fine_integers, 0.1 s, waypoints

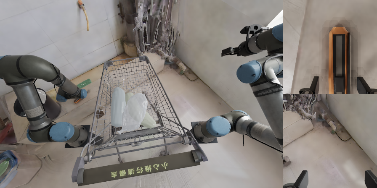R 372 -544 842, 49 -1 -87, -3 -100 0, 87. L 410 597 266, 1 0 -100, 69 72 0, 62. Camera -149 -21 1429, 44 0 -90, -3 -100 -2
37202,-54351,84228,30334,-497,7882,8729,41048,59742,26567,11675,29111,16,6188

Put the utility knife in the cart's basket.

37201,-54351,84230,30334,-496,7882,8742,40979,59835,25820,11669,29111,17,5725
